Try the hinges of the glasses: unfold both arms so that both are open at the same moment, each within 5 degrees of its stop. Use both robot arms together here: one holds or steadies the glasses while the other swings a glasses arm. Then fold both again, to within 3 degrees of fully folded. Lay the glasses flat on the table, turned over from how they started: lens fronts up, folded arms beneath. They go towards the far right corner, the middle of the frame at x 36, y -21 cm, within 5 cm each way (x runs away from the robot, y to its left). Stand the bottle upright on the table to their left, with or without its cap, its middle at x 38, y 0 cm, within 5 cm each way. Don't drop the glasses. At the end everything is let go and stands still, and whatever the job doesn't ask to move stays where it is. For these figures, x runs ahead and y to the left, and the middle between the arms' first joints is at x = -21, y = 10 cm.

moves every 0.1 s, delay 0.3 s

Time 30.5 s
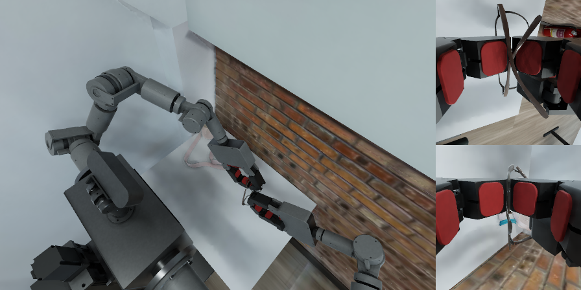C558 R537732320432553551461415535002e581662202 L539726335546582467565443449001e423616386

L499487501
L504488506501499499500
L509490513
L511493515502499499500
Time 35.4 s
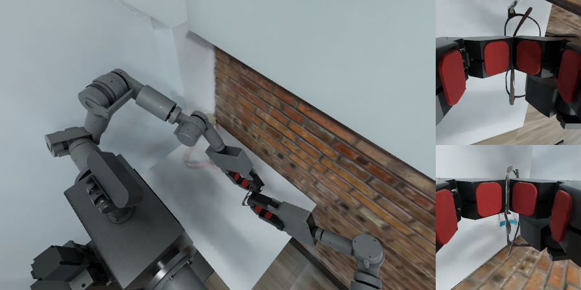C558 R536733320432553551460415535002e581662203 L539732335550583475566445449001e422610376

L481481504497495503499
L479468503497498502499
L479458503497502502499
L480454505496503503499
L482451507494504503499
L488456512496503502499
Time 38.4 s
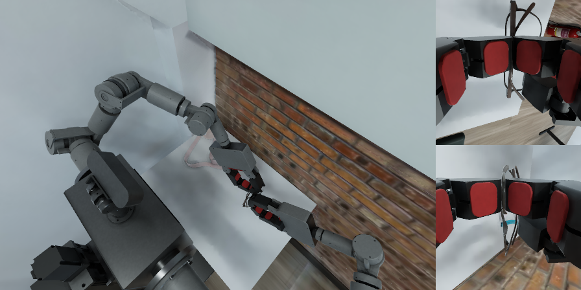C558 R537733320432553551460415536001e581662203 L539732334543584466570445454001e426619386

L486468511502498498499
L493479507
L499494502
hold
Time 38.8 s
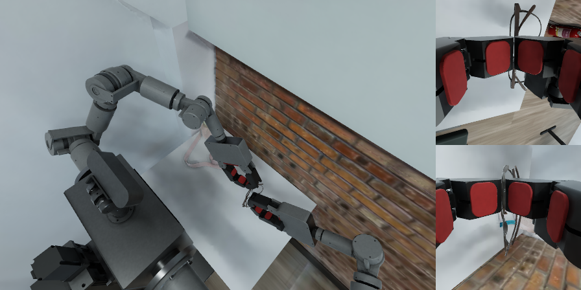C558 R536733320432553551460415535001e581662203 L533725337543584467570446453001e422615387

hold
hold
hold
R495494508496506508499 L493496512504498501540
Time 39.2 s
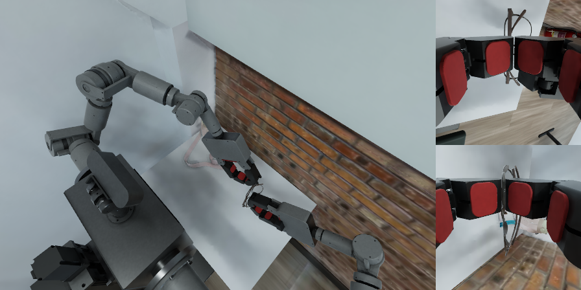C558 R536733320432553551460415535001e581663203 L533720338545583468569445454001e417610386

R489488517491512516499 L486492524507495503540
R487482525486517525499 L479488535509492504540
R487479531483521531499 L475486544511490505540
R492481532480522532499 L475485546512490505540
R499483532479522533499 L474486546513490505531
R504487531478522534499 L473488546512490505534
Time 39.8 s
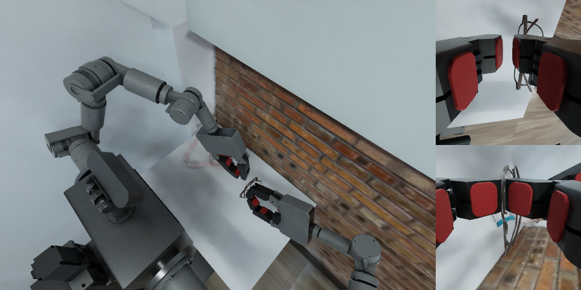C558 R533725329430542558493415553001e582664203 L526717349542588481576454455057e413604381

R510491531478522534499 L473489547512490505507
R517497529477523534499 L473491547513490506500
R522501527477523534499 L474493546513490506500
R528507525477523534499 L473495546512489505500e501500494
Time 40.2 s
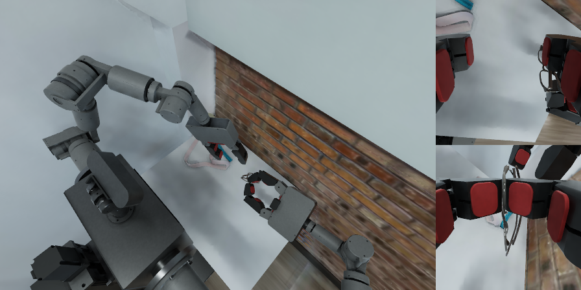C558 R533719342435527571551447568001e582665204 L514712369536593503586468460106e407597372

R533512523477523535499 L473496547512489505500e502501500
R538518519478525535499 L474497547512490505500
R541523516478525534499 L474499546512490505500
R546530511478526534499 L474500546512490506500
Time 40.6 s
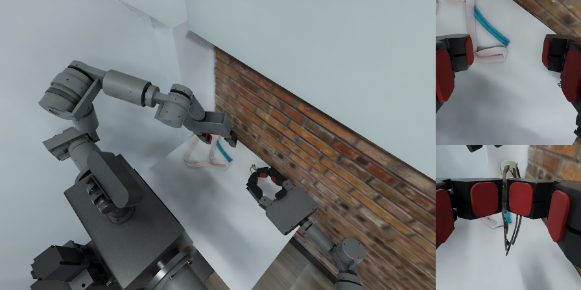C558 R543722353448523582585508551001e582664203 L503709390526593526594482470106e407596365

R548533506479528534499 L474501546512490506500e514511516
R551537499480529533499 L478502539510492504500
R553542492481530533499 L484501532509494503500
R555544485482532532499 L491501516505496502500e508508514
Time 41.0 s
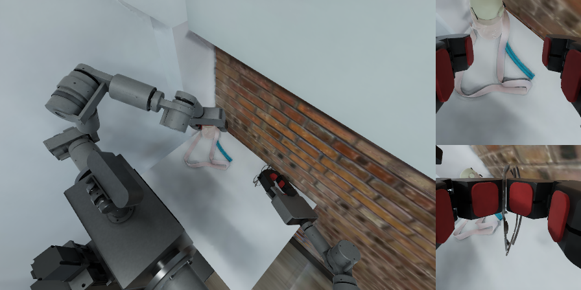C558 R562733359469530590578563506001e582661204 L491709410513588546598494483106e410598365

R556546479483533531499 L498500504e504505515
R547538478487528525499 L501500500
R536530478490523519499
R519521488495513509499
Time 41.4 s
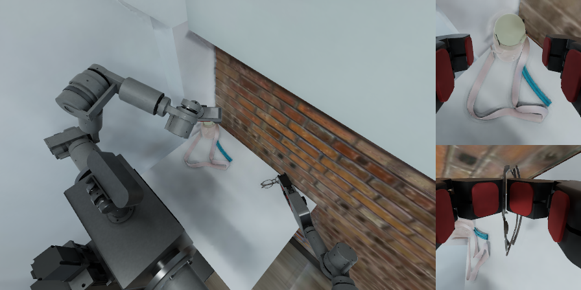C558 R584751354492546588529586458001e581654206 L485710420505583555600500491106e414602369

R505515498499503502499 Le500502510
R501508500e501503506 Le500502510
R498503500e500497505
R500500500
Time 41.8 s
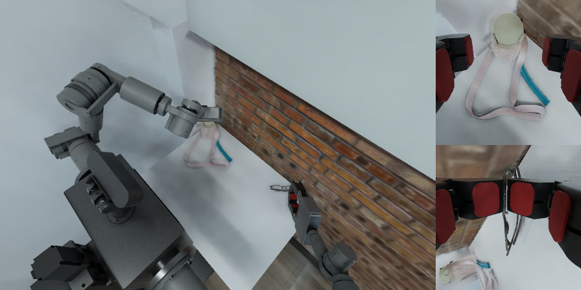C558 R597762348505556583497583444001e581649210 L485710420505583555600500491106e414602371

hold
hold
hold
hold
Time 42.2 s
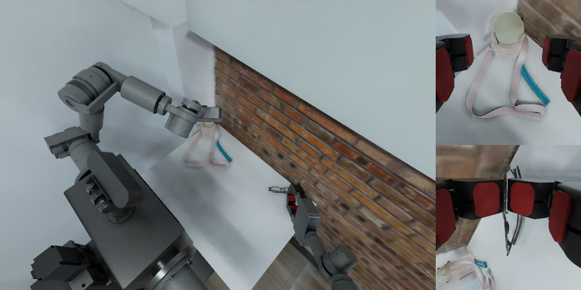C558 R597765347504557582496582444001e582650211 L485711420505584555600500491106e415603373

hold
R500501500
R500502500
R500502500
R500502500
R500503500
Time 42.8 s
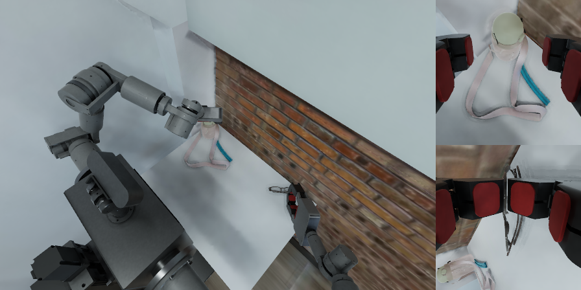C558 R597765347504556582496583444001e582650211 L485710420505583555600500491106e415603373

R500503500
R500502500e500498505
R499502500e500498506
R499502501
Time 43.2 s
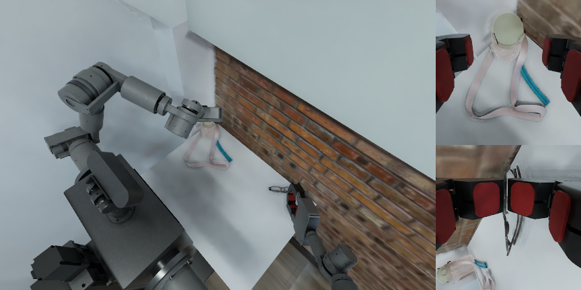C558 R597765348504556583496583444001e582651212 L485710420505583555600500491106e415603373

R500503500
R500503500
R500503500
R500503500
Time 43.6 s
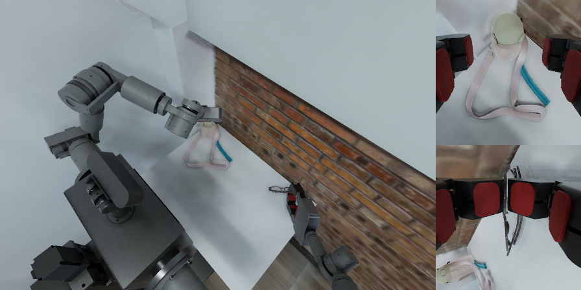C558 R597766347504556583496583444001e582651213 L485710420505583555600500491106e415603373

R500502500
R500502500
R500500500
hold
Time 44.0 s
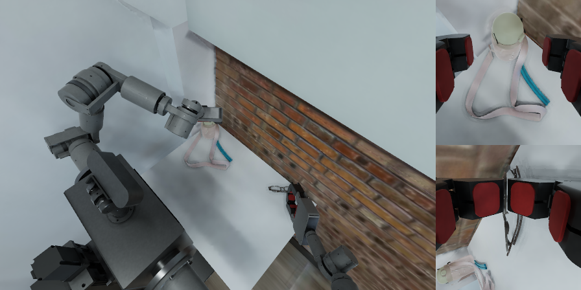C558 R597766348504556583496583444001e582652213 L485710420505583555600500491106e415603373

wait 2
R500500493
R499499485
R499498474
R499498467
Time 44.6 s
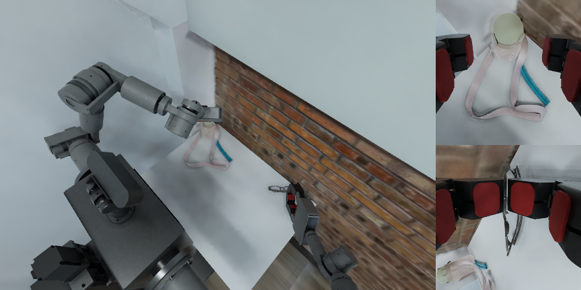C558 R596766348504555583496583445001e582652212 L485710420505583555600500491106e415603373

R500498463500500500540
R501496463500500500540
R499496465500500500540
R499495467500500500520
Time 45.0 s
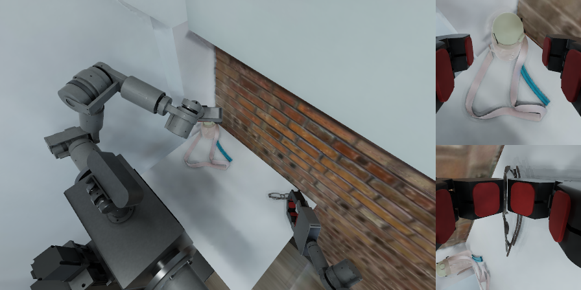C558 R595766337503556583496583445002e581650203 L485710420505583555600500491106e415603373

R500491471500500500526
R500488474500501500506
R500477480
R500469484
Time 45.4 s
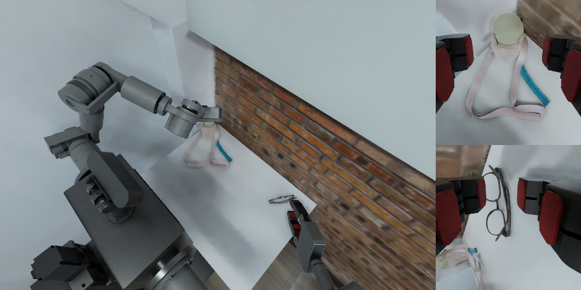C558 R595765322503556583497583444064e577646192 L485710420505583555600500491106e415603373

R500468489500500500540
R500466494501500500540
R501475497501500499516e491475506
R501486498500500500507e496481511
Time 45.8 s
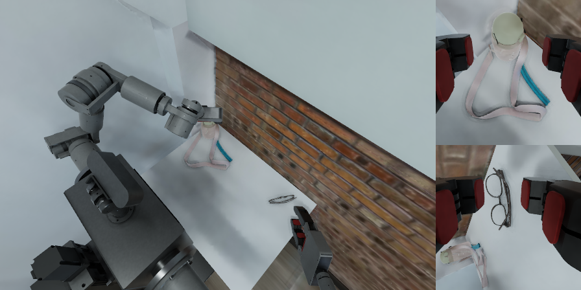C558 R595755312505557582495582444078e572638185 L485710420505583555600500491106e415603373

R501494500
hold
hold
hold
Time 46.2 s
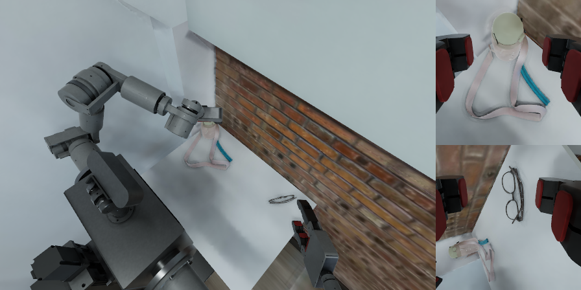C558 R595747311504556583496583444106e569629186 L485710420505583555600500491106e415603373

hold
R498498506498492492460
R496497513496485485460
R495498520494478478496
R494500524493473474500
R492501526493471473510
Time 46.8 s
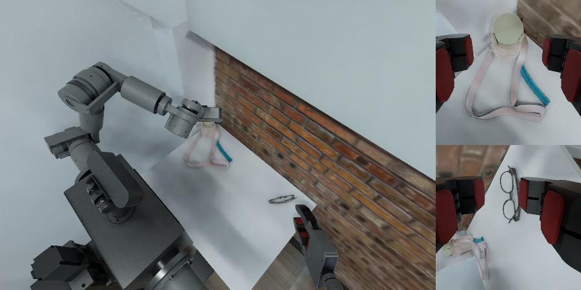C558 R595747312502558582505581442059e569627190 L485710420505583555600500491106e415603373

R491503526493470474500
R491504526494470475507
R491506526494470475509
R490508525493470476500e492494550
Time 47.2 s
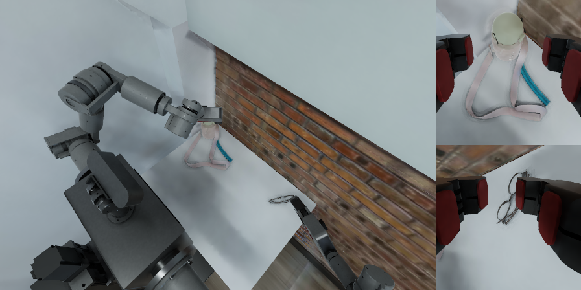C558 R593745323494566575557564448051e569620206 L485710420505583555600500491106e415603373

R490509526493469477500
R490511526494469478509
R490512526495470478506
R491512521496475482500
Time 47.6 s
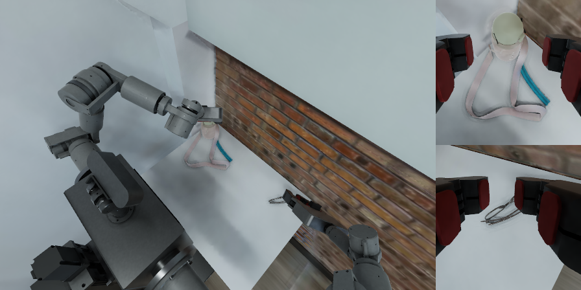C558 R590748334489576564592532478053e567618225 L485710420505583555600500491106e415603373

R493510517496480486500
R495516510498490493513
R498522503
R500519497
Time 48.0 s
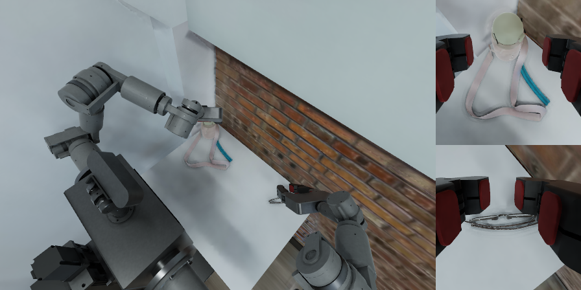C558 R586752345488584554599503516054e563619242 L485710420505583555600500491106e415603373

R501513496500500500507
R503506492500500500510
R503501489
R503498487
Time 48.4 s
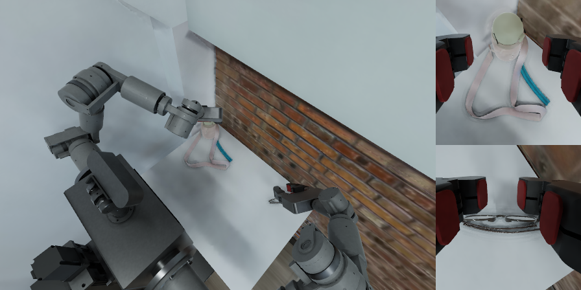C558 R585760346488585552598500522058e564623246 L485710420505583555600500491106e415603373

R504496486500500500509
R504496485
R504498485
R504499484500500500509
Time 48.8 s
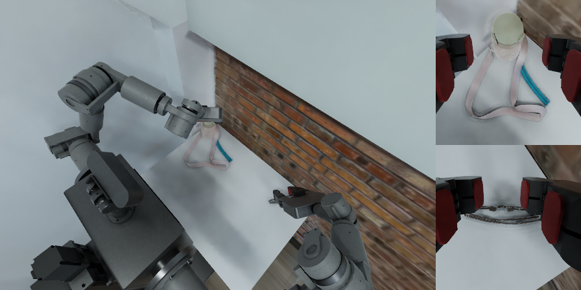C558 R585761341488585552598500522064e565622243 L485710420505583555600500491106e415603373

R504500482500500500507
R505499481
R505499481
R505493482500500500512
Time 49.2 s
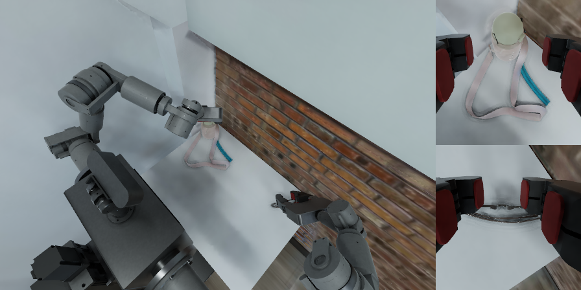C558 R587760334488585552598500522059e566621238 L485710420505583555600500491106e415603373

R504487483
R503478487500500500540
R503471490500500500540
R502474494500500500517
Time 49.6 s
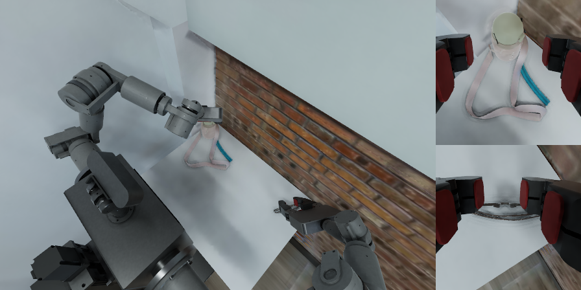C558 R589758326488585552598500521056e566618231 L485710420505583555600500491106e415603373

R500480497500500500522
R500489499
R500497500
hold
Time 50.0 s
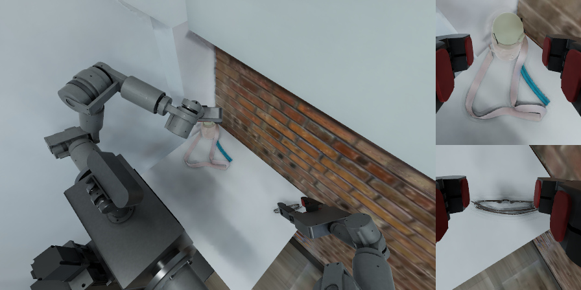C558 R590747322488585552598500522105e563613226 L485710420505583555600500491106e415603373

hold
R503503501499488493460
R506507502498476486460
R509510502497465481475
R510513502496458478481
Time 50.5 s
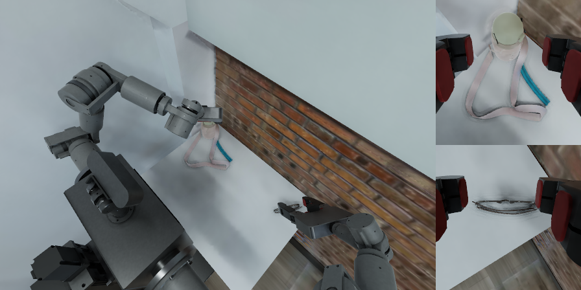C558 R591746322488585551597499525083e563613227 L485710420505583555600500491106e415603373

R510515502495456478514
R510515502495455479500
R510514502494456481509
R510514503494456482514
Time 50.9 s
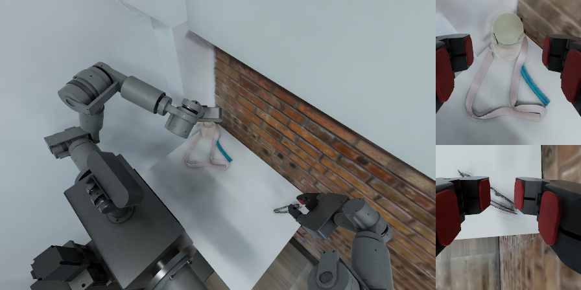C558 R595750323489591541566476571034e564617234 L485710420505583555600500491106e415603373

R508512502495464486500
R507510501496472489505
R503515503498485495511
R500521505499497499500
